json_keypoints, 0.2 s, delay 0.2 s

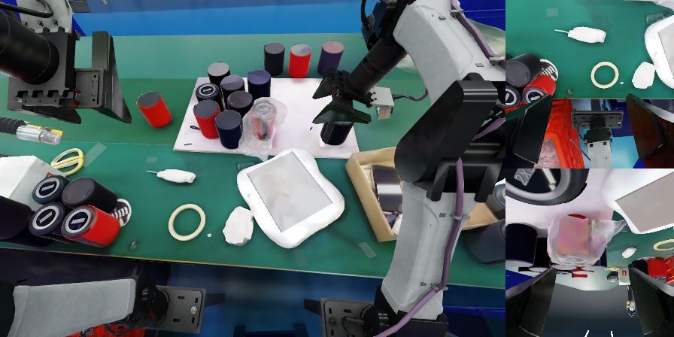R 456 -130 162, 2 37 -93, -100 9 1, 87. L 273 270 316, 47 -1 -88, 1 -100 2, 87. Camera 45 -6 546, 50 8 -86, 7 -100 -5
{"right": {"points": [453.4, -173.8, 273.6, 509.2, -134.3, 161.5, 403.1, -125.1, 162.5]}, "left": {"points": [216.8, 272.1, 422.3, 273.3, 217.0, 317.2, 272.6, 324.0, 315.2]}}

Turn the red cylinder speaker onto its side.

{"right": {"points": [452.4, -174.1, 276.4, 508.4, -134.0, 164.5, 401.8, -125.0, 165.5]}, "left": {"points": [216.7, 272.0, 422.3, 273.1, 216.9, 317.2, 272.4, 323.9, 315.2]}}
